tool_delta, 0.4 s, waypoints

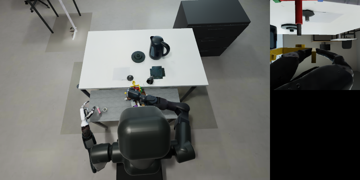R -52 932 417, -24 38 89, -97 -2 -25, 5, tips 0 104 164, -1 135 177, -10 98 117, -31 99 119, -48 100 120. L -359 932 282, 69 -2 73, -67 -42 62, 52, tips -7 103 160, -6 177 167, 8 110 110, 33 113 109, 41 114 111. Camera 1092, -1 92 40, 100 2 0

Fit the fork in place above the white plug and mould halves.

R508498504501499498495t500500500i500500500 L500500500500500500498t500499500i500500500
